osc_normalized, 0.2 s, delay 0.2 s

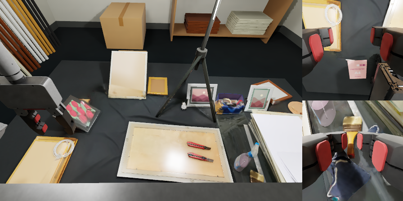R 277 -598 48, 62 -33 -71, -47 -88 -1, 37. L 481 430 379, -4 2 -100, -2 -100 -2, 106. Base. Camera 137 1 964, 67 -1 -74, 0 -100 0

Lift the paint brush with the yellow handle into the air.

[-0.003, 0.002, -0.006, 0.002, -0.001, -0.006, -0.04, 0.000, 0.000, 0.000, 0.000, 0.000, 0.000, -1.00, 0.000, 0.000, 0.000]
